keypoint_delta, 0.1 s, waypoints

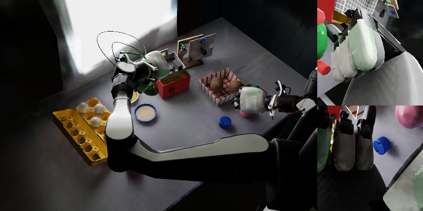R 352 902 748, 6 94 34, 98 0 -18, 79, tips 32 123 80, 38 18 87, 23 72 13, 39 70 2, 56 70 -11. L -41 811 755, -4 100 1, 72 2 70, 49, tips 23 -111 78, 21 -35 81, 15 -74 14, 32 -74 2, 48 -75 -9. Camera 959, 0 78 63, 100 0 0

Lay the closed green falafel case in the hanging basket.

R500500499504500500495500502t500500500i500500500 L540482591453496485518498560t500500500i500500500
